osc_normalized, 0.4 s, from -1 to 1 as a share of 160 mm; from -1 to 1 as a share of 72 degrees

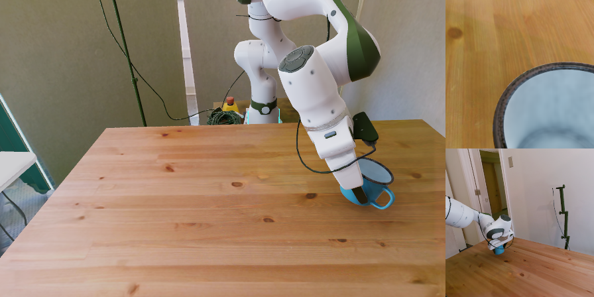R 651 122 53, 10 49 -86, 98 -20 0, 81. Camera 1097 -179 480, -83 -1 -56, 2 100 -5

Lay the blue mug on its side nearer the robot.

[-0.220, -0.034, 0.061, -0.217, 0.051, -0.005, -0.66]
